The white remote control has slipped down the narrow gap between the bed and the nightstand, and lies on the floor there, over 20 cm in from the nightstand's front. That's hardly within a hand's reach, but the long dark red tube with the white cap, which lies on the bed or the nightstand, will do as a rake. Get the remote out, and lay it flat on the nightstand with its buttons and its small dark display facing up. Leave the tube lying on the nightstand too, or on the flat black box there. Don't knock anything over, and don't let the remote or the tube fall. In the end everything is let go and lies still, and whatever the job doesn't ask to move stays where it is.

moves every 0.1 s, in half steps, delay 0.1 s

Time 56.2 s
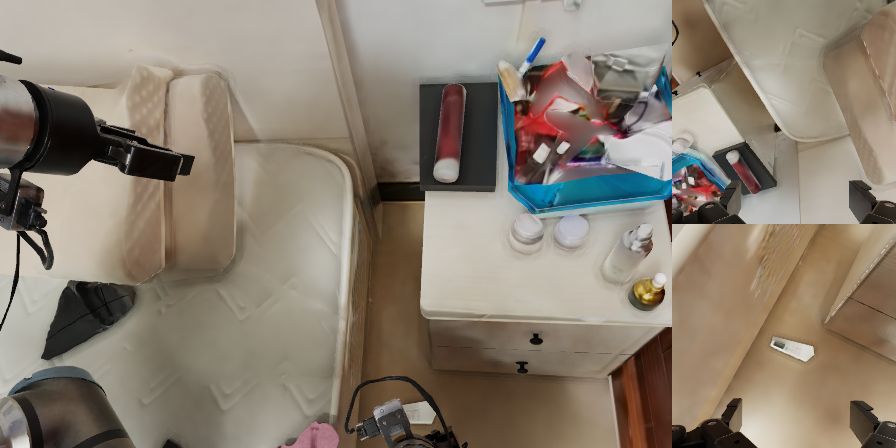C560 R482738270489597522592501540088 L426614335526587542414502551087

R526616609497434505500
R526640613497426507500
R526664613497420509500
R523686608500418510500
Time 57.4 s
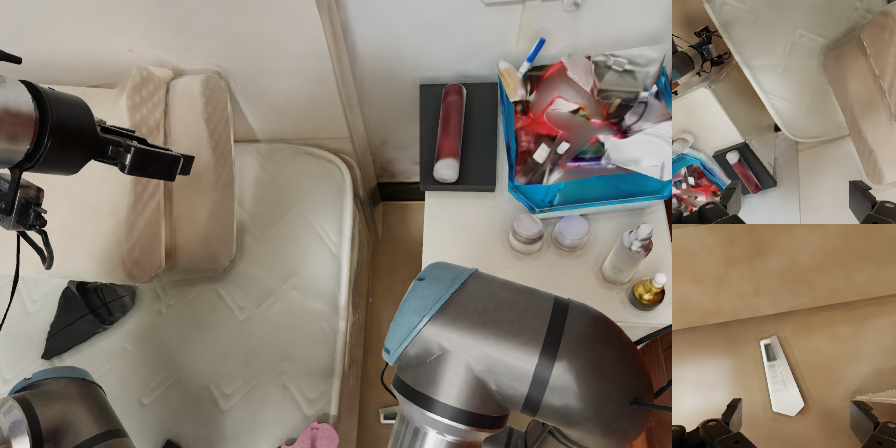C560 R487805298465593502520505598088 L426614335526587542414502551087

R481668487511450514500
R483636485510460512500
R485598486508472509500
R490564490505482505500
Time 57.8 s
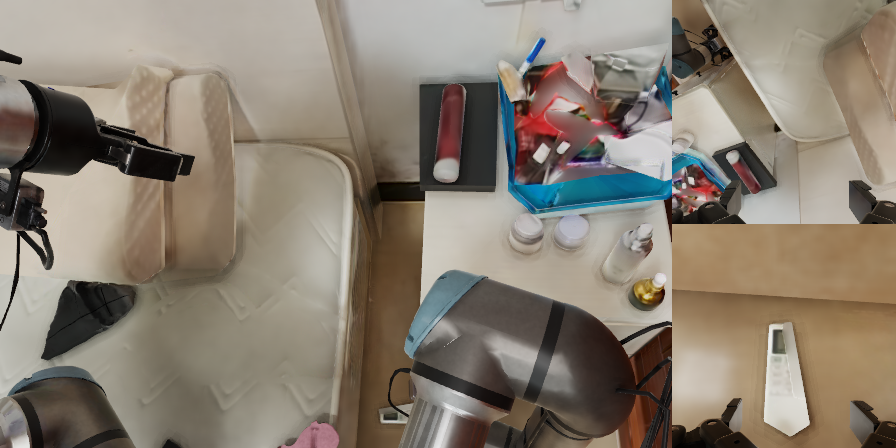C560 R485824297459591498500502600088 L426614335526587542414502551087

R495536493503490504500
R497518496
R500508500
R500504500
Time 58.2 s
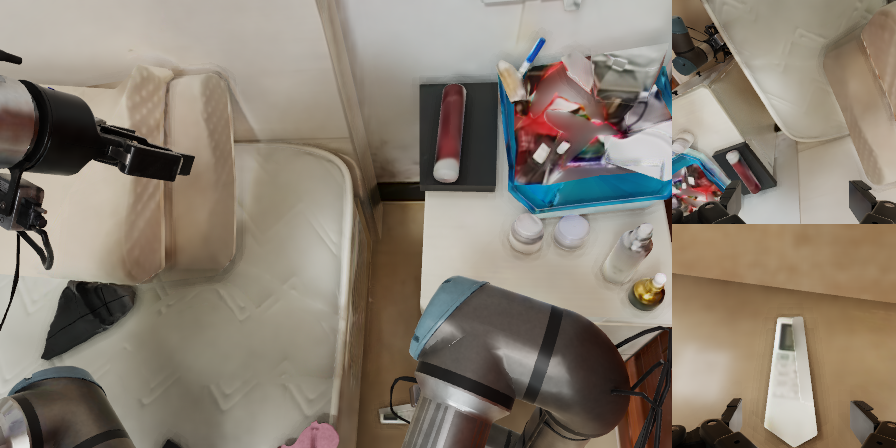C560 R484828296458591498495500600088 L426614335526587542414502551087

hold
hold
hold
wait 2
R496512501500500500482
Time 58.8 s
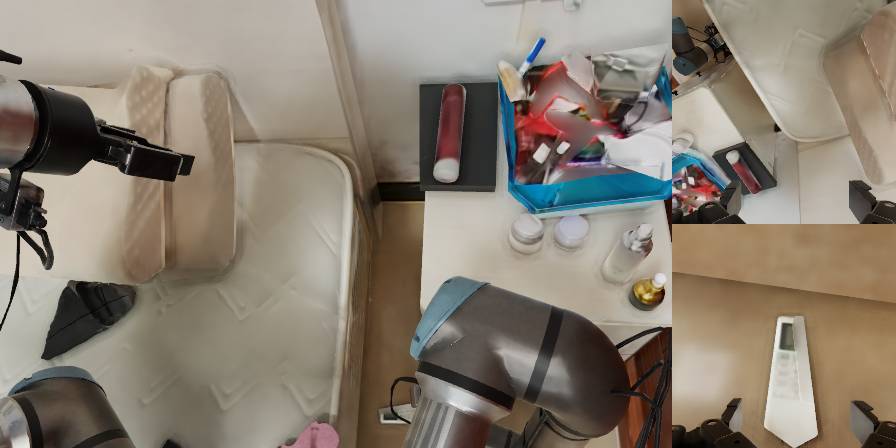C560 R484828296458591498495500600088 L426614335526587542414502551087

R492522499500500500482
R490534500500500500482
R486540499
R486544499500500500495
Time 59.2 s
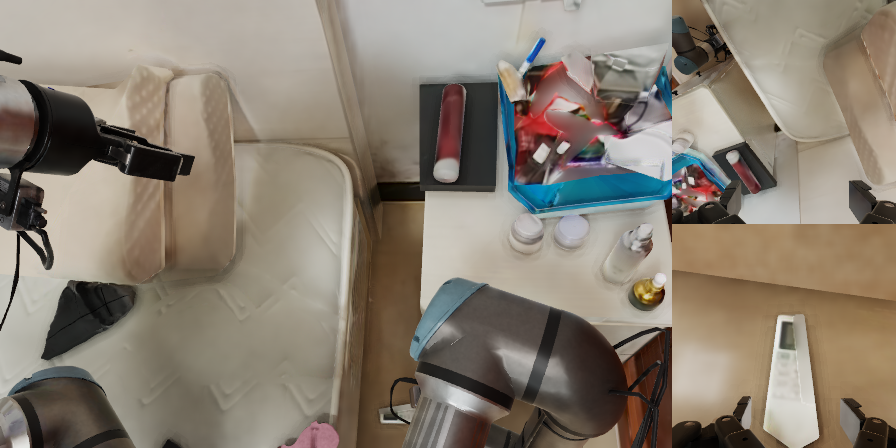C560 R484830296458591498495500600072 L426614335526587542414502551087

R486546499
R487538498
R490526500500500500460
R494516499500500500460
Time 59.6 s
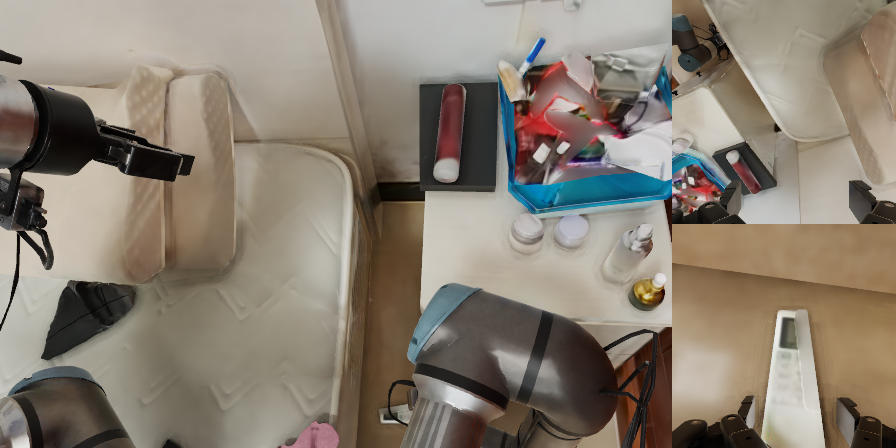C560 R482836296458590498495500600070 L426614335526587542414502551087

R496508501500500500460
R498504500
R498502500500500500460
R498500500500500500460
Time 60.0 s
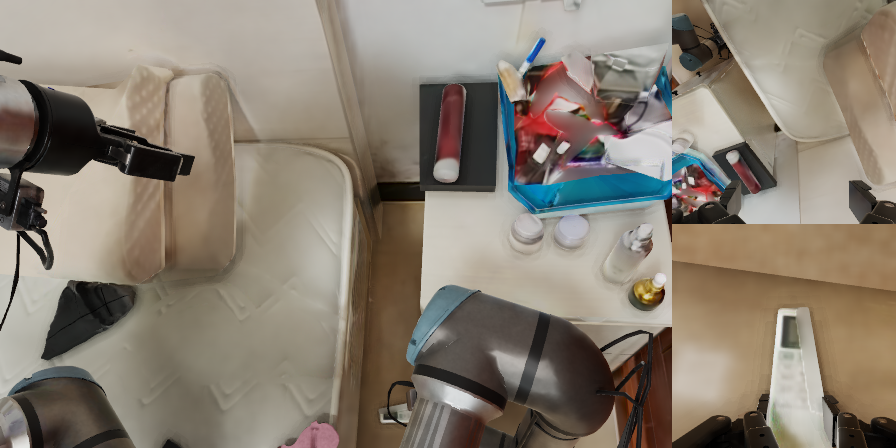C560 R482837296457590498495500600045 L426614335526587542414502551087

R498500500500500500460
R498500500500500500460
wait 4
R509454496
R520406496
R523358492
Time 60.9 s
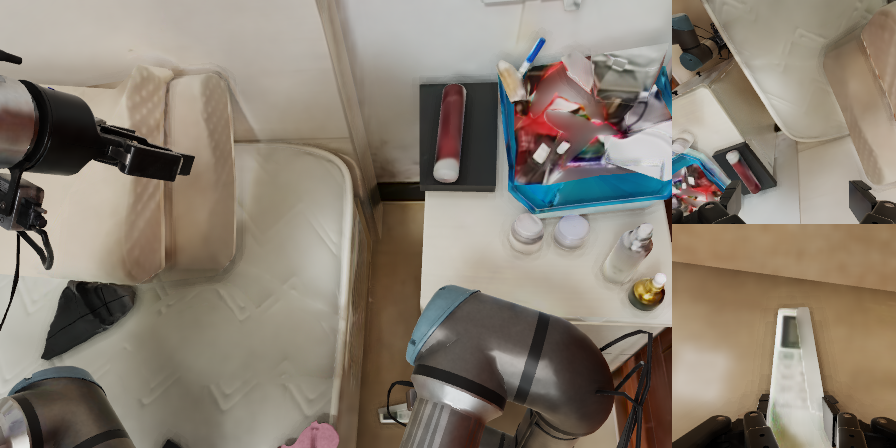C560 R481836296457590497495501600045 L426614335526587542414502551087

R525326491
R519358491
R512350488
R509344484
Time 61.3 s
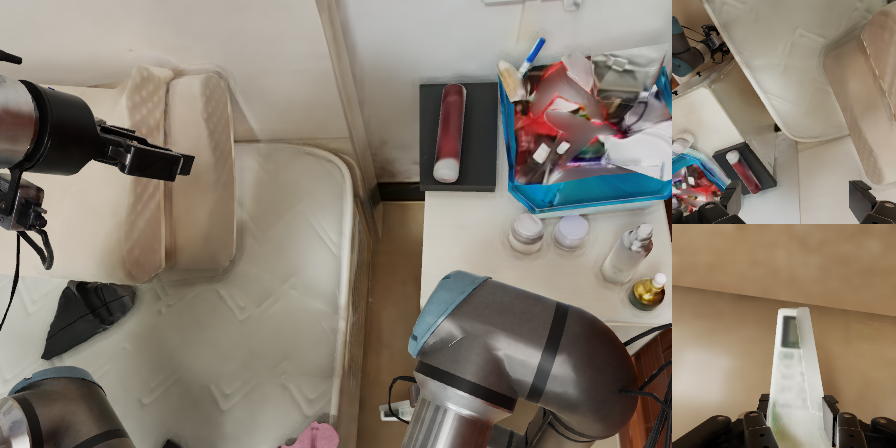C560 R484817294457590497495501600045 L426614335526587542414502551087

R507326481
R505360485
R505352483
R505346483
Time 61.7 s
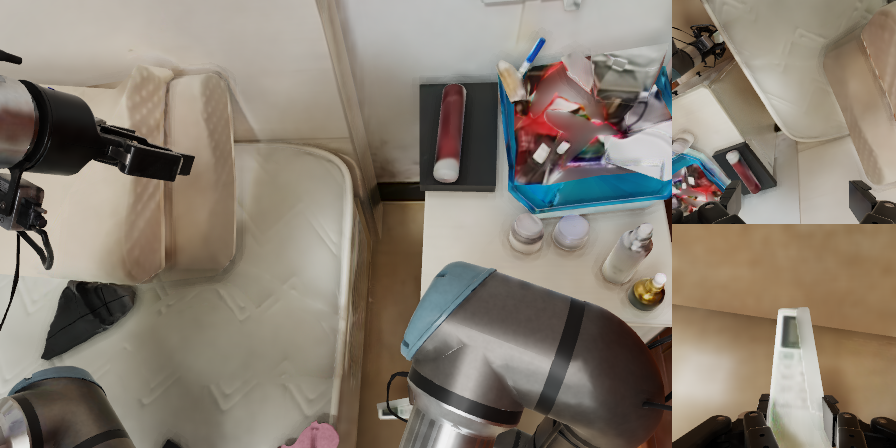C560 R485799293457590497495501600045 L426614335526587542414502551087

R507328481
R506314479
R505352483
R505348481
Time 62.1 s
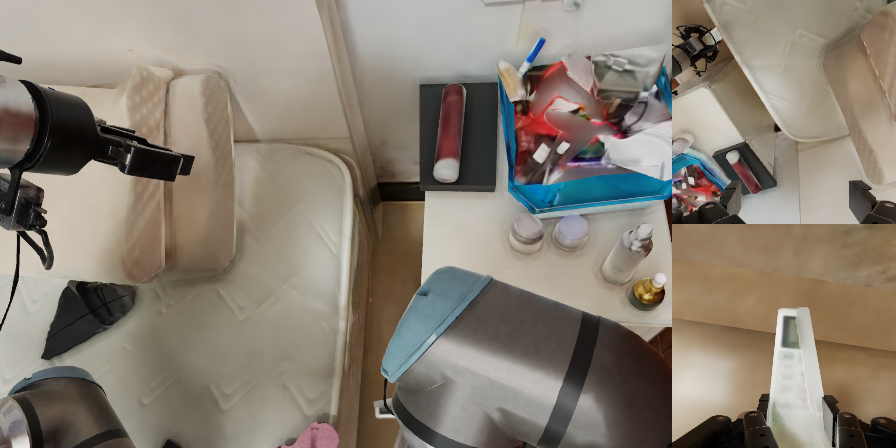C560 R485779291457590497495501600045 L426614335526587542414502551087

R505344483500502500490
R507328482500504500490
R508314486500512500490
R506352489500510500490
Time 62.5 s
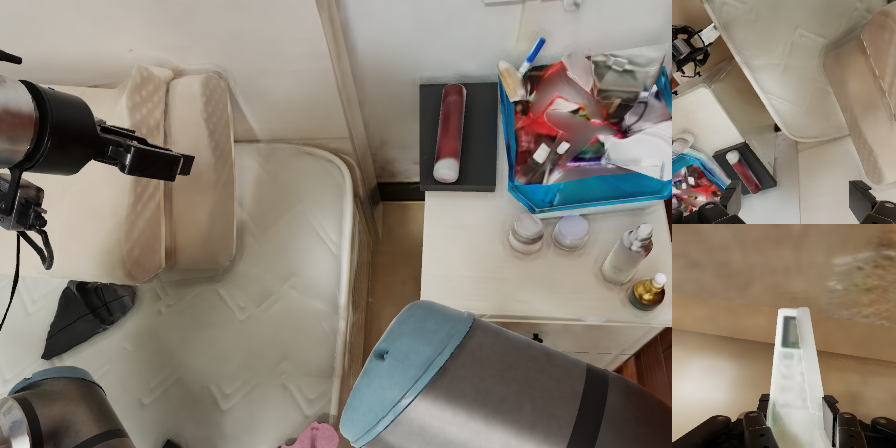C560 R486760289457590498496501600045 L426614335526587542414502551087

R506348491500516500490
R508344497500526500490
R509330503500538500490
R510332510500550498490
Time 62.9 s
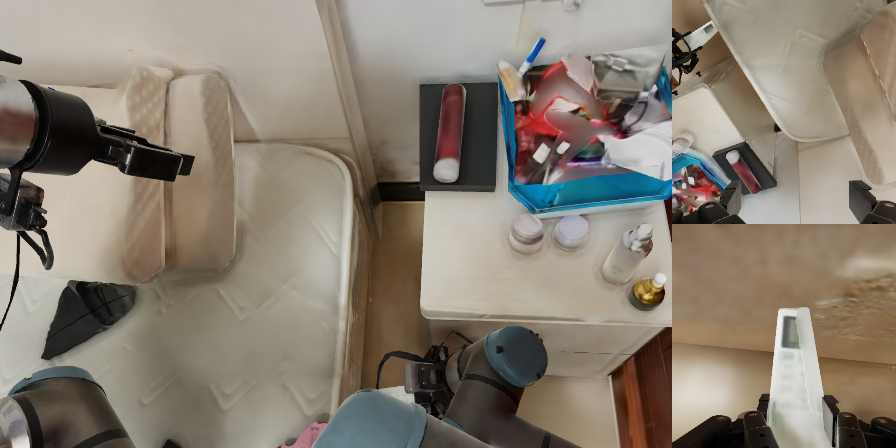C560 R487741288457590501504501600045 L426614335526587542414502551087

R511342516500558498490
R512364522500564500490
R511384527500566500490
R511400528502568500490
